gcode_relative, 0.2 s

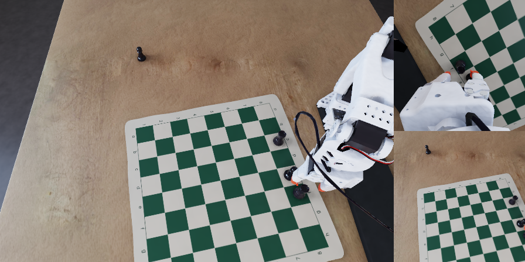R 105 160 57, 2 5 -100, 93 -38 0, 34. Camera 293 285 493, 0 -48 -88, -100 5 -3

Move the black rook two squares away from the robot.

G91 G1 X0.1 Y-0.2 Z-5.6 A-1.1 B0.7 C0.0 S34.0
